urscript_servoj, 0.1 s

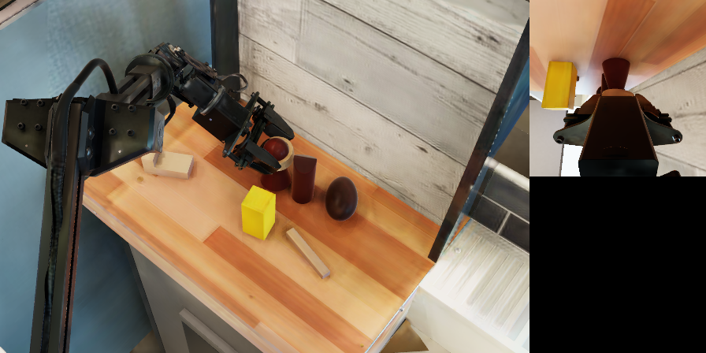R joints 37 59 -26 -50 80 -55, 402 152 55, 30 -73 -62, 92 38 0, 41. Camera 38 -166 672, 43 40 -81, 68 -74 0
servoj([0.6537, 1.0278, -0.4570, -0.8718, 1.3921, -0.9534])
rq_move(67)

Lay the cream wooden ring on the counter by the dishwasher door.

servoj([0.6490, 0.9599, -0.4665, -0.8478, 1.4508, -1.0171])
rq_move(255)
